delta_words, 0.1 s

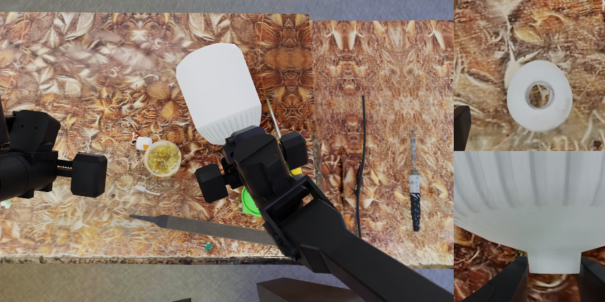R 23 568 205, -29 64 71, 92 0 38, 19. L -270 537 167, 7 91 41, 99 -1 -15, 74. Camera 636, 0 94 33, 100 0 0

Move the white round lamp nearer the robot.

R left 3 down 1 near 56 ccw 3 close 19 L right 0 open 1
